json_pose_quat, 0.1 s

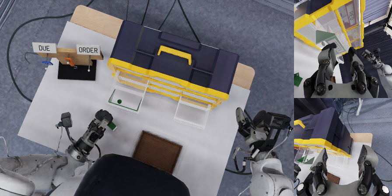R 431 -258 308, 81 41 -41, 24 -88 -40, 77. L 269 163 185, 95 -29 14, -23 -31 92, 27. Camera 204 -8 1376, 14 5 -99, 36 -93 0
{"right": {"position": [0.431, -0.258, 0.308], "rotation": [0.242, -0.840, -0.003, -0.485], "gripper": 0.077}, "left": {"position": [0.269, 0.163, 0.185], "rotation": [0.512, 0.592, 0.284, 0.553], "gripper": 0.027}}

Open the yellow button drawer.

{"right": {"position": [0.420, -0.230, 0.303], "rotation": [0.284, -0.828, 0.025, -0.482], "gripper": 0.067}, "left": {"position": [0.267, 0.173, 0.184], "rotation": [0.480, 0.609, 0.261, 0.575], "gripper": 0.028}}
